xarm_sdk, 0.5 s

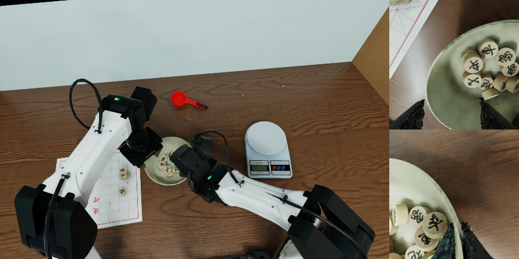R 322 -28 100, 66 8 -74, -14 -96 -24, 8. L 312 109 160, -6 -5 -100, 63 -77 0, 38. Camera 23 -15 813, 50 -3 -87, -10 -99 -2
right.set_servo_cartesian([321.7, -28.1, 100.4, -162.3, -38.8, -19.7])
right.set_gripper_position(71)
left.set_servo_cartesian([311.7, 109.1, 160.0, 179.9, 4.2, 39.3])
left.set_gripper_position(352)

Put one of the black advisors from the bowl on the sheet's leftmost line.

right.set_servo_cartesian([321.7, -28.1, 100.4, -162.3, -38.7, -19.7])
right.set_gripper_position(0)
left.set_servo_cartesian([305.6, 68.9, 149.5, 180.1, 7.9, 53.3])
left.set_gripper_position(350)
